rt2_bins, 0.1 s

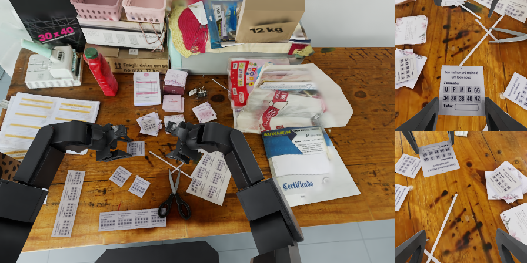R 463 -96 82, 19 67 -72, 96 -27 0, 75. L 462 45 79, 3 -71 -71, -100 -3 -2, 49. Camera 148 -87 821, 44 -12 -89, -9 -99 8

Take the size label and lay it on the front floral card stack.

0 130 136 127 129 128 142 65 134 123 127 130 129 122 155
